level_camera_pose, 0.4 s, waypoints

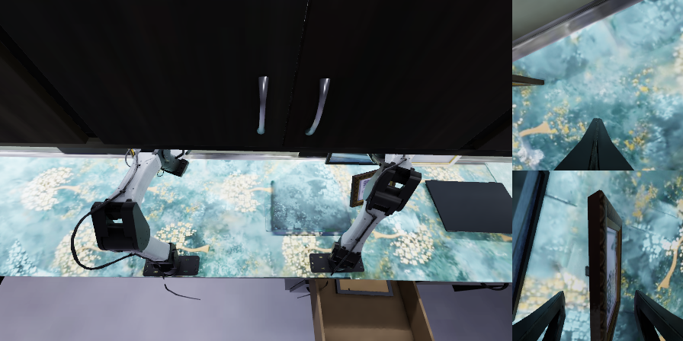R 513 756 502, 33 94 -7, 29 -17 -94, 64. L -292 777 495, 5 93 36, 92 10 -37, 0. Camera 1112, 1 85 53, 100 -2 0
R628689376533594493529483406064 L427694374505593536592510463000

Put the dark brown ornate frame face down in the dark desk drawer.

R633701375533594494529484406065
